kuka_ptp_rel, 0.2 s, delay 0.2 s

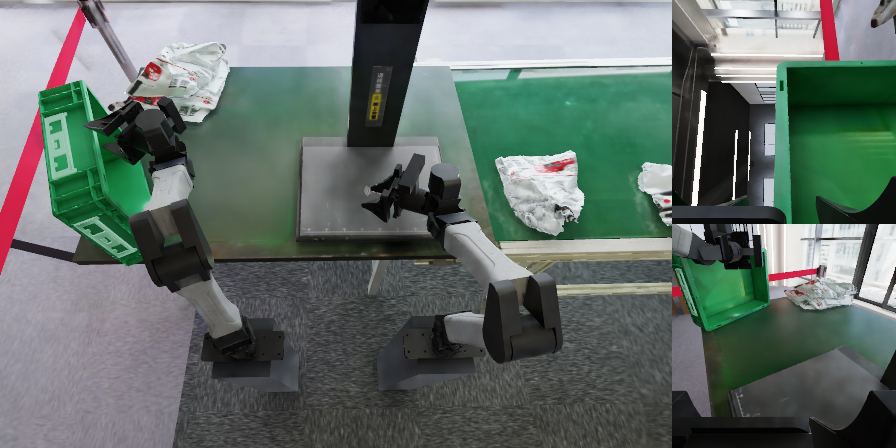R joints 9 75 41 14 -52 -16, 325 -71 170, 45 86 -22, 89 -47 -1, 53. L joints 20 105 76 28 -41 89, 422 562 290, 47 88 -2, -2 -2 -100, 65. Camera -140 34 914, 47 -2 -88, -2 -100 1

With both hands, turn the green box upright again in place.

R: GRIP(55.0)
L: PTP_REL {A1 1.60, A2 0.79, A3 1.01, A4 -0.22, A5 1.75, A6 0.20}
L: GRIP(65.2)
